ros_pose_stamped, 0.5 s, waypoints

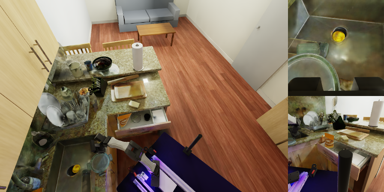R 509 -98 179, 62 40 -67, 48 -87 -7, 13. Camera 81 210 1426, 6 -62 -78, -100 -9 0
pose: {position: {x: 0.5091, y: -0.0976, z: 0.1794}, orientation: {x: -0.889, y: -0.214, z: -0.383, w: 0.133}}
gripper: {position: 0.0133}

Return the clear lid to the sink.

pose: {position: {x: 0.5151, y: -0.0984, z: 0.1996}, orientation: {x: -0.878, y: -0.222, z: -0.404, w: 0.128}}
gripper: {position: 0.0000}
